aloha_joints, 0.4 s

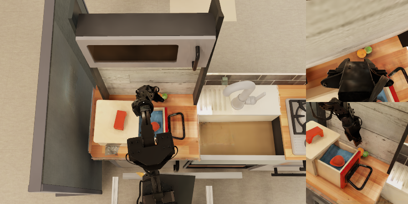R joints 10 18 29 -22 25 47, 346 29 80, 36 -13 -92, -33 -94 0, 32. Camera 1 -1 1062, 31 3 -95, 2 -100 -2
[0.176, 0.309, 0.505, -0.385, 0.437, 0.823, 0.62]

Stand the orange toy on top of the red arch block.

[0.146, 0.332, 0.511, -0.383, 0.401, 0.788, 0.60]
